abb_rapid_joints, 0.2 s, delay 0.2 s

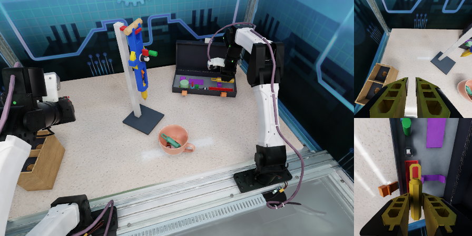R joints -8 138 128 -76 -5 -75, 484 -360 81, 9 8 -99, 92 -38 5, 22. L joints -8 46 59 -52 -6 -6, 248 286 277, 77 1 -63, 0 -100 0, 15. Camera -225 73 694, 64 -17 -75, -26 -96 0
T_ROB_R: MoveAbsJ [-7.6,137.6,128.0,-75.6,-5.3,-75.4], vmax, fine, tool0;
T_ROB_R: g_MoveTo 21.9;
T_ROB_L: MoveAbsJ [-8.3,46.4,59.0,-52.3,-6.3,-6.2], vmax, fine, tool0;
T_ROB_L: g_MoveTo 14.7;

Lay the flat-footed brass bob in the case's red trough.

T_ROB_R: MoveAbsJ [-8.3,145.6,135.2,-81.0,-6.5,-76.3], vmax, fine, tool0;
T_ROB_R: g_MoveTo 0.0;
T_ROB_L: g_MoveTo 14.4;
